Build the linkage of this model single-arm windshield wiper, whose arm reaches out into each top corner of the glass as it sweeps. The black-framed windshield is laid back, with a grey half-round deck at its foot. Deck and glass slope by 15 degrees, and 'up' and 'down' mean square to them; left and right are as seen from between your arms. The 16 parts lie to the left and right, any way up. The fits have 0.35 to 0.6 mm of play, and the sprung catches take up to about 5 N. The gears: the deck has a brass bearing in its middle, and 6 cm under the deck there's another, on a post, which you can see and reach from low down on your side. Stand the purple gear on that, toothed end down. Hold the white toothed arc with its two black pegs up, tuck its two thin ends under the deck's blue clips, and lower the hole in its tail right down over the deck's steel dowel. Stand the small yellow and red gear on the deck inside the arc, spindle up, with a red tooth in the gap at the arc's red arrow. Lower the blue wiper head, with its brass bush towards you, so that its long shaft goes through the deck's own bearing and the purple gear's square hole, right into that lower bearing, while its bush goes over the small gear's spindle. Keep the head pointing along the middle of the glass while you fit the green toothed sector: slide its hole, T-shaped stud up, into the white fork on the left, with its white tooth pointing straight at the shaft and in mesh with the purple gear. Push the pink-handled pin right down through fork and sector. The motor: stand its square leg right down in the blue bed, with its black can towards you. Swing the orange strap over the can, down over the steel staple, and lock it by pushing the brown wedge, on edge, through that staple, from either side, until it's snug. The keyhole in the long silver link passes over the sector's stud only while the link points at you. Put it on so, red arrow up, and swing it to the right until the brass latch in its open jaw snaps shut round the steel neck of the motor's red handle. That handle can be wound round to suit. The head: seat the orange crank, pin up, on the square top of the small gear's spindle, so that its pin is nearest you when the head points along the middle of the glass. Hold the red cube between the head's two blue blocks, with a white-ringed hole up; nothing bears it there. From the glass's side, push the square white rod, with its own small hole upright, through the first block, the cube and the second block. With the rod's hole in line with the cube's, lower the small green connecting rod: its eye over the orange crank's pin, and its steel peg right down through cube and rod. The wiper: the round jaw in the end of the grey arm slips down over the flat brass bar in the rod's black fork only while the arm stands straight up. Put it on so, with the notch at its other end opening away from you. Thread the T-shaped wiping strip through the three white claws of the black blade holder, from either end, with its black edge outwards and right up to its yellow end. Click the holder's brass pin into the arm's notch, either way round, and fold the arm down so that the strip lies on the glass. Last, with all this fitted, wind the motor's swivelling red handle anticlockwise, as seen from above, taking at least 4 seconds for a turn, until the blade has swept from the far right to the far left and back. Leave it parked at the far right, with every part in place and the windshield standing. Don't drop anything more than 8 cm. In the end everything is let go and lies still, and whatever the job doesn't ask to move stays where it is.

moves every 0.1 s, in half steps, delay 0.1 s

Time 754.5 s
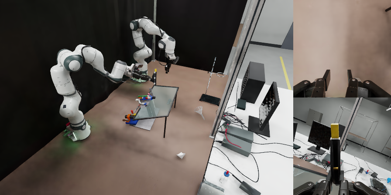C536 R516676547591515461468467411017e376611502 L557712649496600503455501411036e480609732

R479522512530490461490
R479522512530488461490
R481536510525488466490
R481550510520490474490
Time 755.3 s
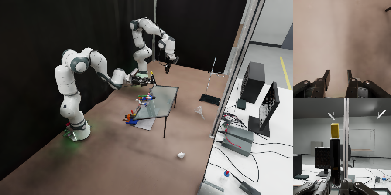C536 R516681547594493467467499406017e384613503 L557712649496600503455501411036e480609732

R483540508
R481538508
R481538508
R481538508
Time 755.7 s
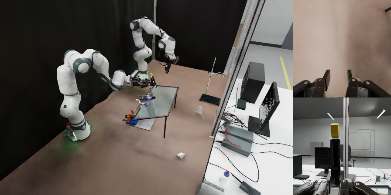C536 R516684547594492467467500406017e387614504 L557711649496600503455501411036e480609732

R481536506
R481530506
R481524506
R481518506
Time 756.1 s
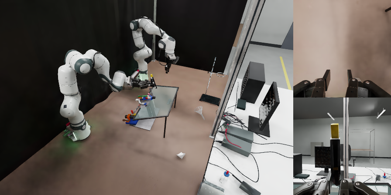C536 R516687547594492467467500406017e389615504 L557711649496600503455501411036e480609732

R481516506
R484514505
R488508501
R494502497
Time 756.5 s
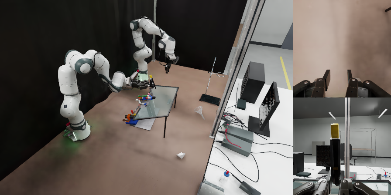C536 R514689549595493469468499405017e389615504 L557711649496600503455501411036e480609732

R498496496
R500494496
R500492498
R498494500
